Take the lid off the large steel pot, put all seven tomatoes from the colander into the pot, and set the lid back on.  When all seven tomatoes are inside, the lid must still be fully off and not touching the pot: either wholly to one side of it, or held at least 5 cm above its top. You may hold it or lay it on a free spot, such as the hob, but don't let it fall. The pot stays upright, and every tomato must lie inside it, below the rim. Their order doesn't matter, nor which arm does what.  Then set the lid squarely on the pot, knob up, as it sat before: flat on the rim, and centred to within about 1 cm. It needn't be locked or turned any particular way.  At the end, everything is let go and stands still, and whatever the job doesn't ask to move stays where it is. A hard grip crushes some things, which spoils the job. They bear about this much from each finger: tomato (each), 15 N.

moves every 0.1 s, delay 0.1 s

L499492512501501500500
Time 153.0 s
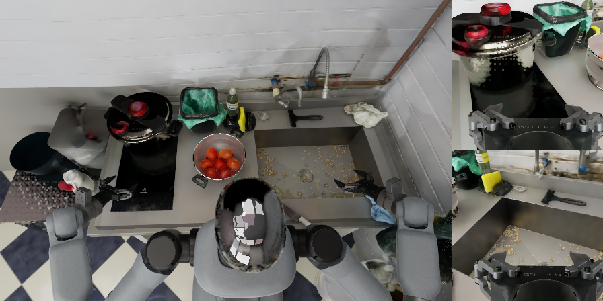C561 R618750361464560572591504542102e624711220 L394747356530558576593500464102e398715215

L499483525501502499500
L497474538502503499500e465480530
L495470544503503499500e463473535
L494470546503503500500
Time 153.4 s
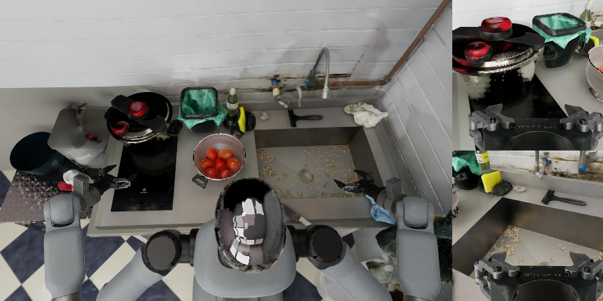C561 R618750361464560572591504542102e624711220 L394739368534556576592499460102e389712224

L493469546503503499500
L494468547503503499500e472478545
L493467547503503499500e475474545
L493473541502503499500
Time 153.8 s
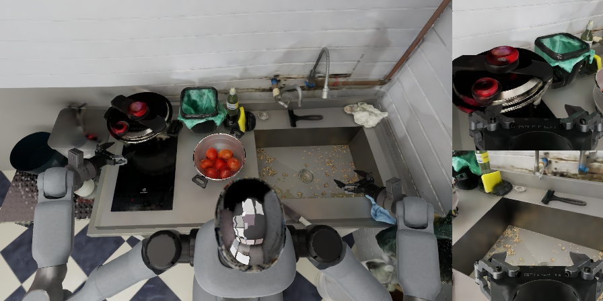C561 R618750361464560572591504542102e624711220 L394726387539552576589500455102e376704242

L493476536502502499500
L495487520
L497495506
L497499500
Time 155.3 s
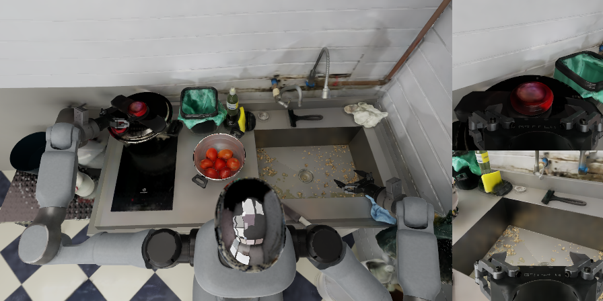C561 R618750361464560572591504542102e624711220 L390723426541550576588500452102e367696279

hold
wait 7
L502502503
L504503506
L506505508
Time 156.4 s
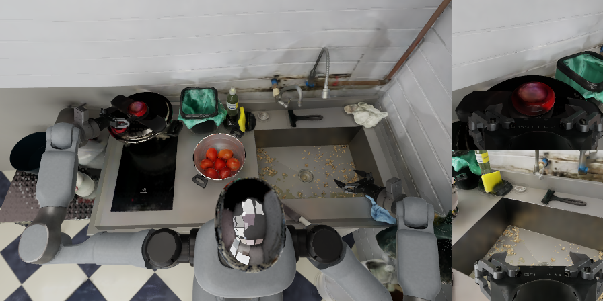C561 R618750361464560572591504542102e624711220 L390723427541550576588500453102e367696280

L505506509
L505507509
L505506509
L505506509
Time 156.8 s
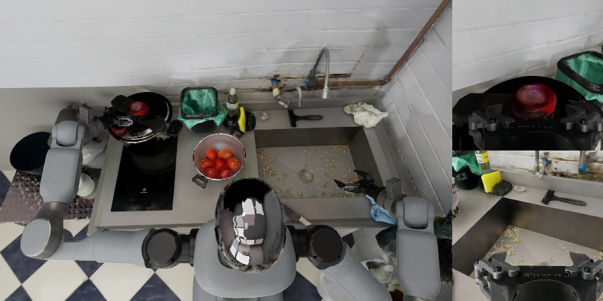C561 R618750361464560572591504542102e624711220 L393726430541550576588500453102e367696283

L505507509
L504507509
L504507509
L504506510
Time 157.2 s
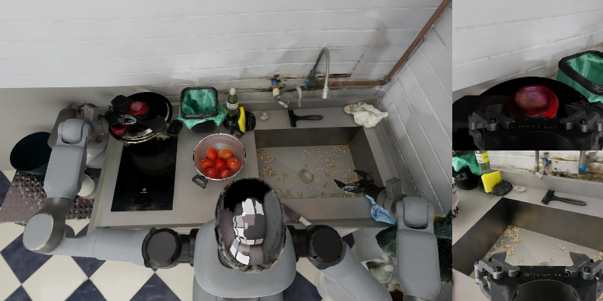C561 R618750361464560572591504542102e624711220 L395728434541550576588500453102e367696287

L505507510
L505506509
L505507509
L502504505500500500460
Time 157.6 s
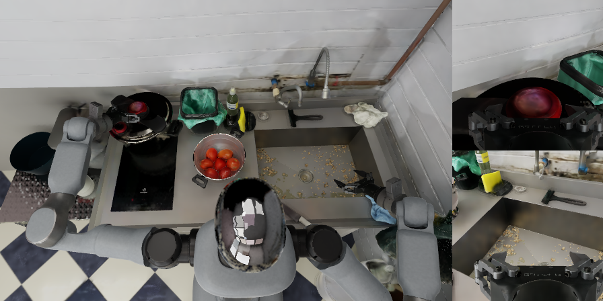C561 R618750361464560572591504542102e624711220 L397731438541550576588500453102e367696290

L501501501500500500460
L499499500500500500460e500495500
L501499500500500500460e500495500
L500500500500500500460
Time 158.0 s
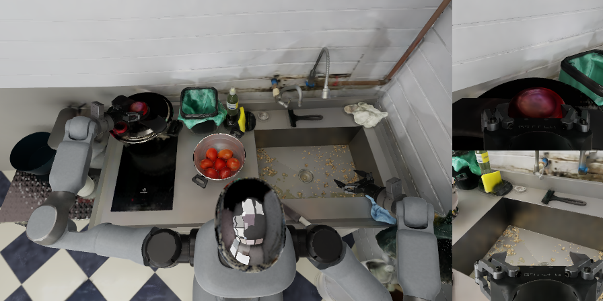C561 R618750361464560572591504542102e624711220 L397732439541550576588500453079e368695291

L500500499500500500460
L500488499
L500476499
L501464485
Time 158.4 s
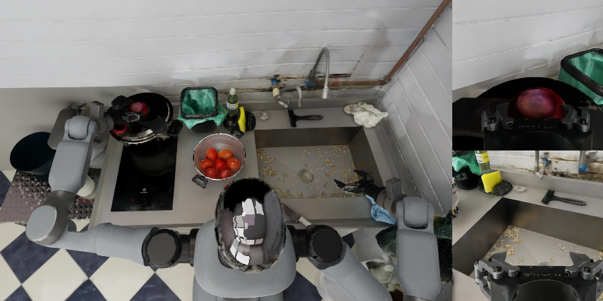C561 R618750361464560572591504542102e624711220 L397731438540552575588499453079e368695290

L502452472503500499490
L503453467504501499490
L505460470504501500490
L506474484503501500490
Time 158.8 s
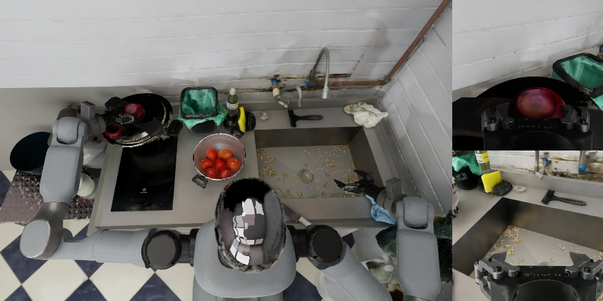C561 R618750361464560572591504542102e624711220 L396720426540553575589499454079e367696282

L505482497504501499490
L503488502503501499490
L502488503503500499490
L500489503
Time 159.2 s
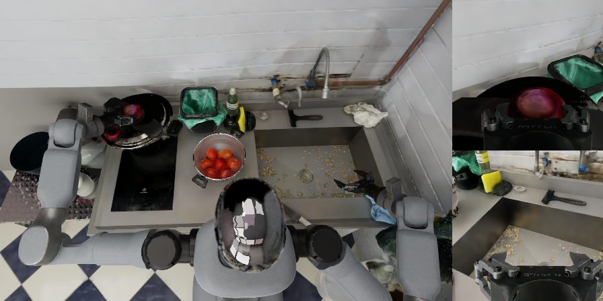C561 R618750361464560572591504542102e624711220 L397717423541552575588499453079e367697279

L501489502
L502492501
L501495501
L500497501
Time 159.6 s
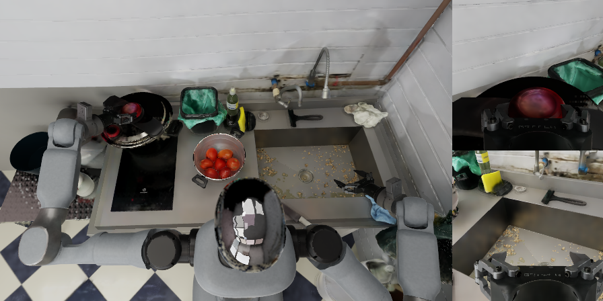C561 R618750361464560572591504542102e624711220 L398715424541551576588499453079e367697279

hold
hold
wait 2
L498501495e500501496
L495505483e501505483
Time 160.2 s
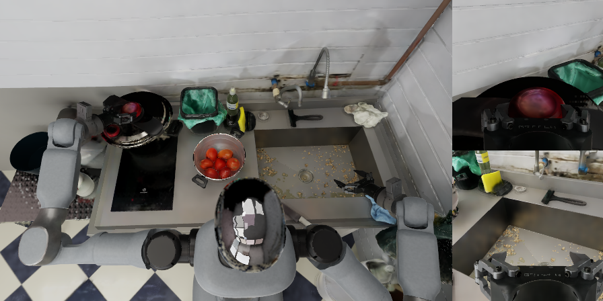C561 R618750361464560572591504542102e624711220 L398715424541550576588500453079e367697277

L491509465501501499490e502509465
L490512450501501498490e506511450
L491515438e511511438
L496514431500500499490e518510432
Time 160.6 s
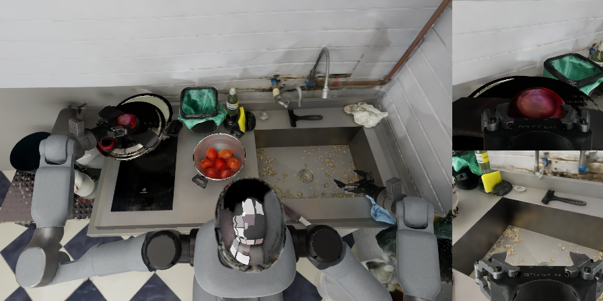C561 R618750361464560572591504542102e624711220 L393719408542548577588498453079e369700262

L503513426e526507428
L509512426e533503429
L514511430500501502490e537500435
L517510438499501503490e539498444
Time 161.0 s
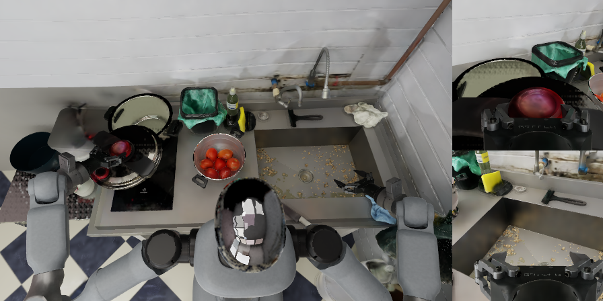C561 R618750361464560572591504542102e624711220 L393723378542547578589498454079e380703234

L519509448498501502490e536495455
L517506462e529495468
L512505477499501502490e518496481
L505503491e507497493
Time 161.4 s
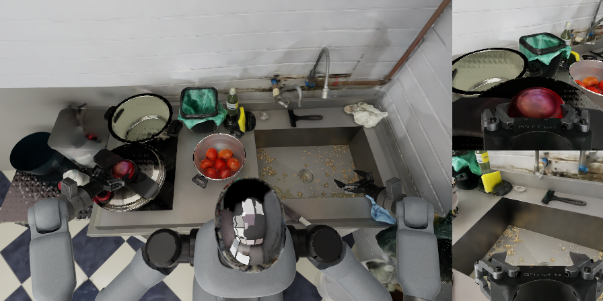C561 R618750361464560572591504542102e624711220 L398726359541549577588500453079e394702217

L502502498
L501502499
L501502499
L501502499
L501502499
hold
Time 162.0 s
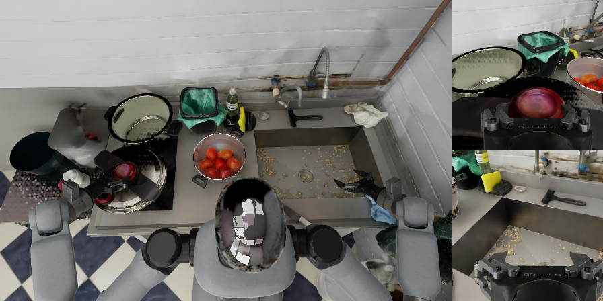C561 R618750361464560572591504542102e624711220 L399726358541550577588501453079e395702215

hold
L498509502e499498501
L495533506e496494503
L494562508e493490506
L497581504e491488508
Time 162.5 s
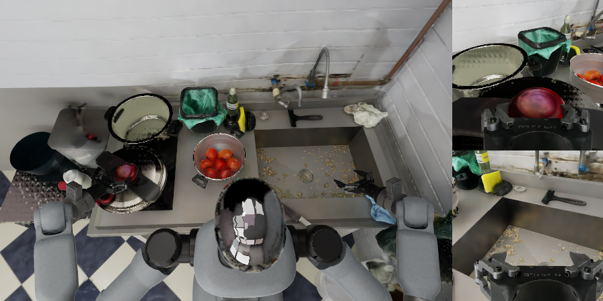C561 R618750361464560572591504542102e624711220 L398735360540549577588502453079e394700216

L503583496e491488509
L507571489e493490507
L507546489e495494505
L504518495e498498503
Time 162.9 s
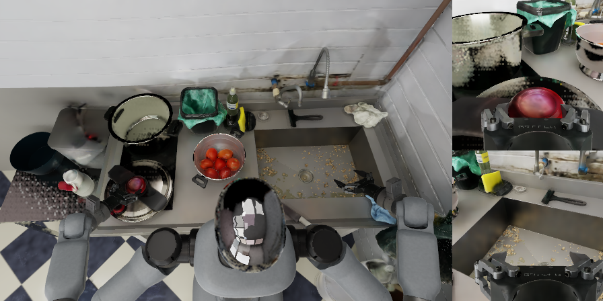C561 R618750361464560572591504542102e624711220 L399765358540550576588501453079e391696218

L502503500
hold
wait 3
L501505500
L501510500
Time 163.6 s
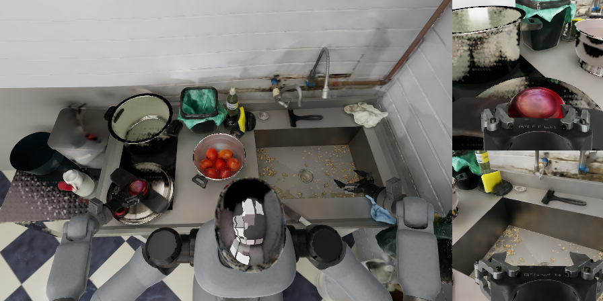C561 R618750361464560572591504542102e624711220 L399768357541550576588500453079e391696219

L500512500e503522498
L500512500e504526497
L500507501
L500504500
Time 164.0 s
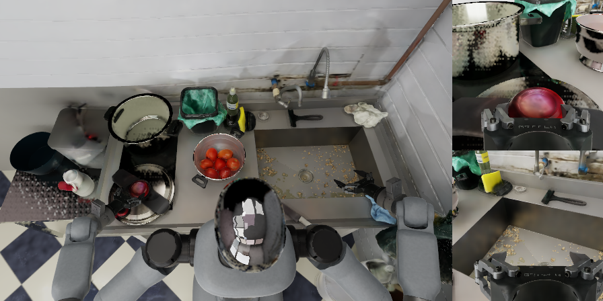C561 R618750361464560572591504542102e624711220 L399772357541550576588501453079e392701218

L500502500500500499524
L500502499499500499524e503510498
L502487499499500500521e507509494
L503474499499499500507
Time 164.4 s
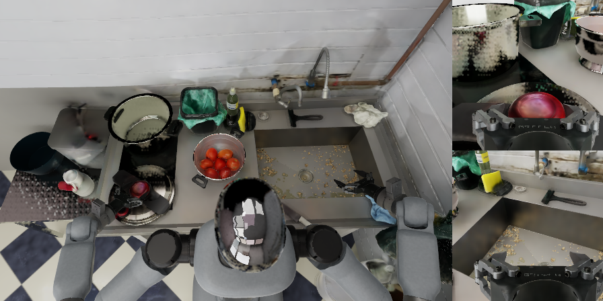C561 R618750361464560572591504542102e624711220 L400771358541549577588500452098e392703218

L511469502499504505500
L517474502498509510500
L523478505499512514500
L524483506499512515500e491504510
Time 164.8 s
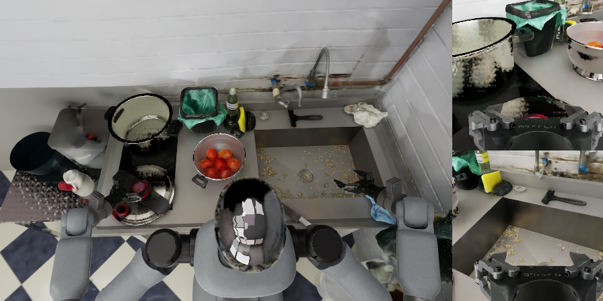C561 R618750361464560572591504542102e624711220 L404758360542553574584509446102e392702218

L527485506499512515494e489507513
L527484509500513515494
L528485508499513515494
L526486507499512515500
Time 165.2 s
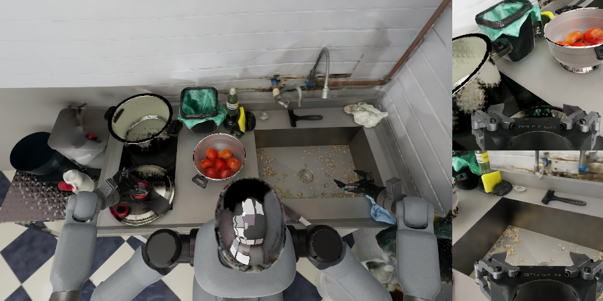C561 R618750361464560572591504542102e624711220 L415750364542562566568527432097e387702224

L527486507499513515500
L526486507499513515500e479499533
L525485508500512516495e479499537
L525484509500512515495
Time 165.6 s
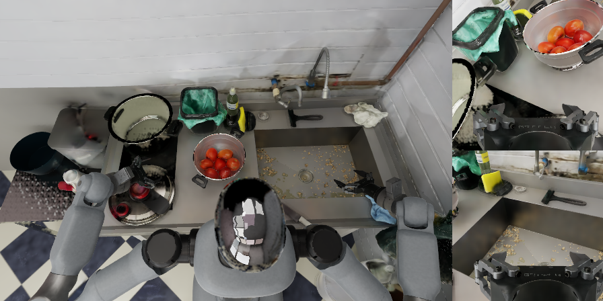C561 R618750361464560572591504542102e624711220 L426743368539571558547539421094e378701237

L526484509500512515494
L524485509500512515500
L525485509500512515495
L524484510500511515500
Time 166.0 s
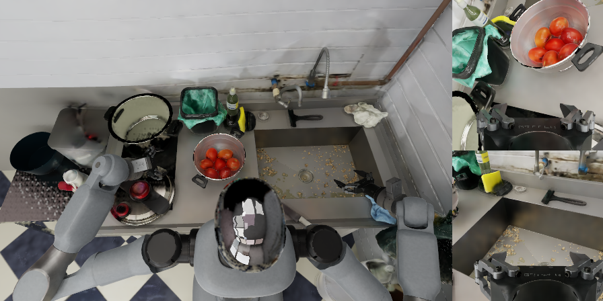C561 R618750361464560572591504542102e624711220 L437735372532579552521548415088e370698257

L525484509500512515500
L524484510500512515500
L524483511500511515495
L525482512500511514495
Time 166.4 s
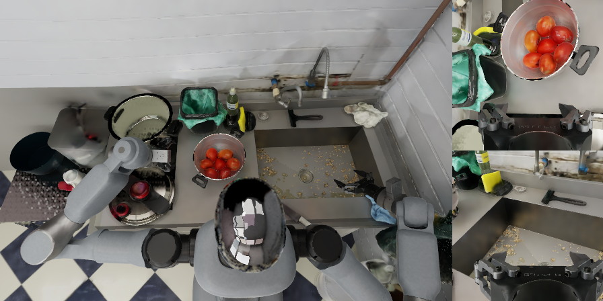C561 R618750361464560572591504542102e624711220 L447728375522585547493550414084e367694285

L522484510500509512495
L515487509500507512500
L506494506500503507500
L500500502
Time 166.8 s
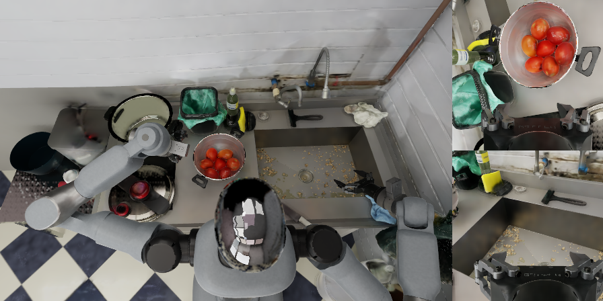C561 R618750361464560572591504542102e624711220 L456722379514588546472548417079e371682303

L497504500
L498503501
L498503500
L498503500
L498502501
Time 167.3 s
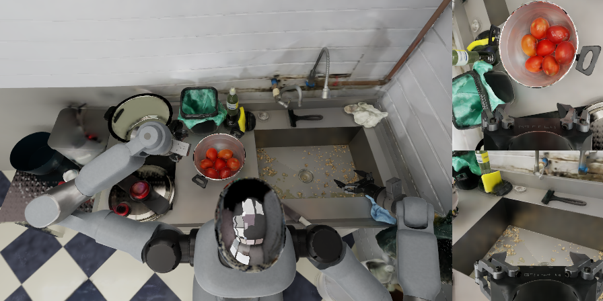C561 R618750361464560572591504542102e624711220 L456722379513588545472547417079e372680304

L499501501
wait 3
L503502500499501499500e501499501
L512507499496503499500e504495508
L524513499493506499500e509488518
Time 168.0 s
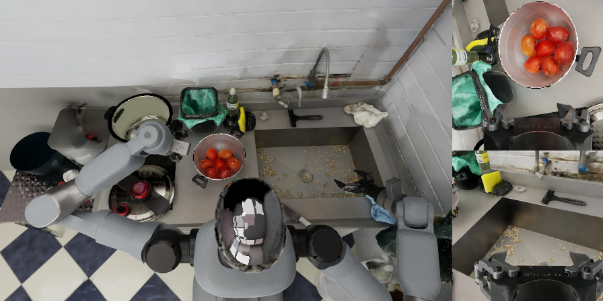C561 R618750361464560572591504542102e624711220 L457723379514589544472546416079e372680305

L534519498490508498500e514481525
L540524496487508497500e519477530
L544527495485507497500e525473535
L546531494484505498500e531470538
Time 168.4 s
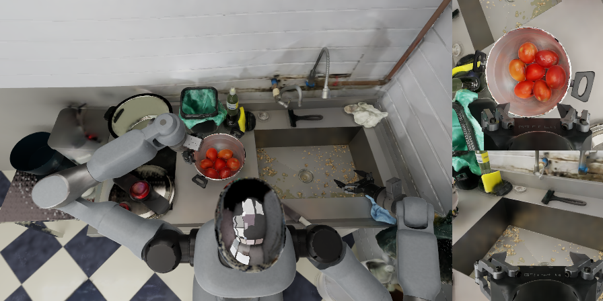C561 R618750361464560572591504542102e624711220 L473732377522594526464533413079e379672316

L545533495484502499500e537468539
L541535497485500499500e542468537
L536536502487497500500e546469533
L531536506489494502500e550471530
